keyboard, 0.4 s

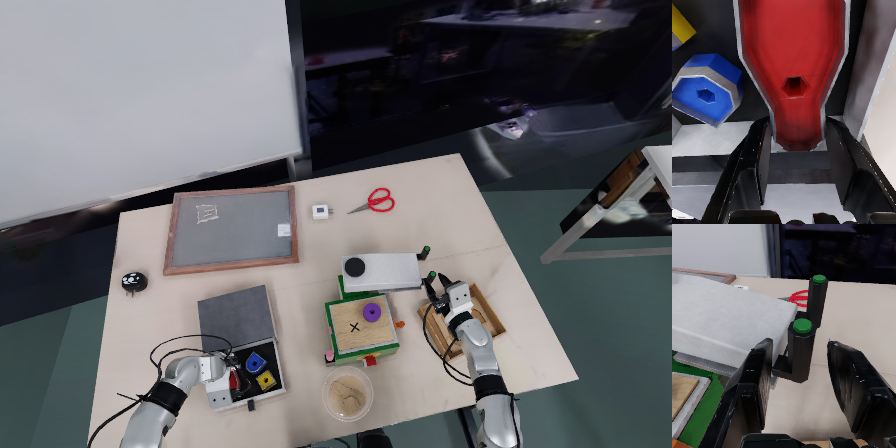R 243 898 358, -36 24 90, 93 0 37, 38. L -259 1014 189, -3 97 24, -98 1 -17, 34. Camera 1067, 1 87 50, 100 -1 0

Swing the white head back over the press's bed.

R> a4 f3 w10 x1 L> f9 x16
